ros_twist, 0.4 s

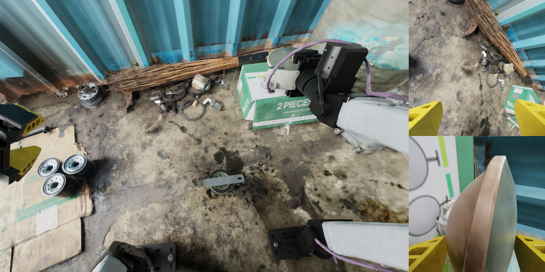R 464 -281 189, 91 -11 -39, 40 3 92, 63. L 252 335 291, 74 -16 -65, 48 -56 68, 68. Camera 81 27 549, 45 -2 -89, -11 -99 -3

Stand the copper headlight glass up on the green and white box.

right_twist: {linear: {x: 0.002, y: -0.001, z: 0.006}, angular: {x: 0.00, y: -0.04, z: 0.00}}
right_gripper: {position: 0.076}
left_twist: {linear: {x: 0.000, y: 0.000, z: 0.000}, angular: {x: 0.00, y: 0.00, z: 0.00}}
left_gripper: {position: 0.069}
